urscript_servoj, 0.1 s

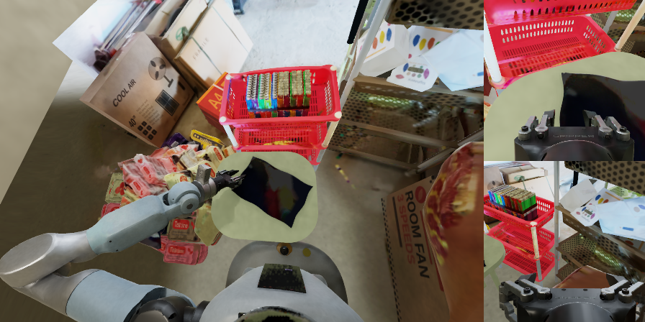R joints -141 33 137 91 47 -33 -80, 297 -574 864, 71 38 -59, 49 -87 3, 104. L joints 153 11 -95 -126 -96 20 -19, 422 170 541, 51 -42 -75, -46 -87 17, 43. Camera 163 -2 1330, 36 20 -91, 7 -98 -19
servoj([-2.4545, 0.5773, 2.3969, 1.5841, 0.8273, -0.5726, -1.3985]) # right
rq_move(0) # right
servoj([2.6635, 0.1942, -1.6654, -2.2045, -1.6722, 0.3478, -0.3314]) # left
rq_move(148) # left

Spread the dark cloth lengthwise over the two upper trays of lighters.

servoj([2.6236, 0.2141, -1.6189, -2.1882, -1.6846, 0.3378, -0.3286]) # left
rq_move(153) # left
